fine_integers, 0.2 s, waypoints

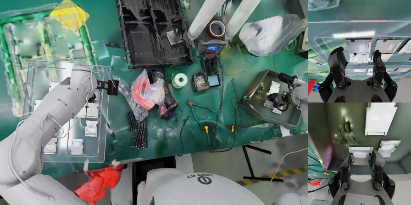R 371 -563 58, 0 1 -100, -33 -94 -1, 57. L 420 349 37, 0 1 -100, -100 7 0, 79. Camera 292 199 970, 8 -15 -99, -2 -99 15
37111,-56270,5754,-30856,5277,-25,5651,41995,34912,3661,-21434,22922,81,7897

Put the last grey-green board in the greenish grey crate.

37015,-56271,5546,-30874,5268,52,3966,41999,34679,3638,-21397,22984,73,7858
